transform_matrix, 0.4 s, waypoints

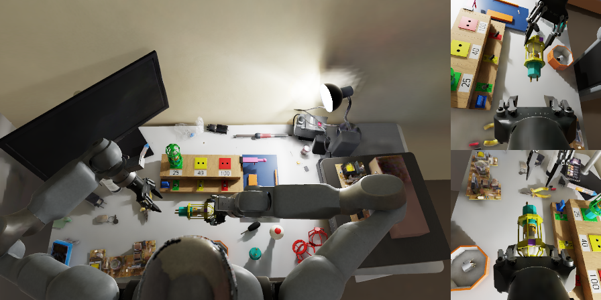R 323 0 102, 16 53 -84, 98 -3 17, 61. L 345 164 137, -23 -47 -85, -96 -3 28, 58. Camera -20 -39 1305, 44 -3 -90, -2 -100 2
right matrix: -0.066 0.985 0.160 0.323 0.850 -0.028 0.526 0.000 0.523 0.171 -0.835 0.102; gripper: 0.061
left matrix: 0.152 -0.960 -0.234 0.345 -0.885 -0.027 -0.465 0.164 0.440 0.278 -0.854 0.137; gripper: 0.058

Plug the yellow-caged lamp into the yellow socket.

right matrix: -0.284 0.937 0.202 0.342 0.857 0.153 0.492 0.003 0.431 0.313 -0.846 0.115; gripper: 0.020
left matrix: 0.183 -0.954 -0.237 0.350 -0.881 -0.052 -0.471 0.170 0.437 0.295 -0.850 0.141
